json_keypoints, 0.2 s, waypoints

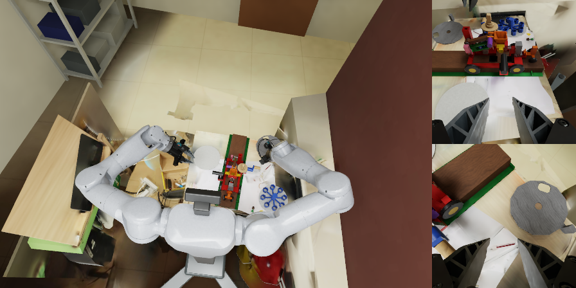R 461 -283 139, 37 12 -92, 61 -78 15, 33. L 369 109 191, -6 -71 -70, -100 9 0, 28. Camera -155 -47 1355, 48 3 -88, 10 -99 2
{"right": {"points": [415.8, -297.4, 249.2, 444.3, -262.8, 134.8, 476.8, -304.1, 142.7]}, "left": {"points": [376.0, 193.6, 275.4, 345.1, 110.9, 190.8, 392.8, 106.8, 190.9]}}

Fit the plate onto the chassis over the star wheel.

{"right": {"points": [420.0, -302.9, 243.0, 452.5, -269.9, 129.1, 481.6, -314.0, 137.2]}, "left": {"points": [375.8, 193.5, 275.3, 344.7, 110.8, 190.6, 392.9, 106.7, 190.8]}}
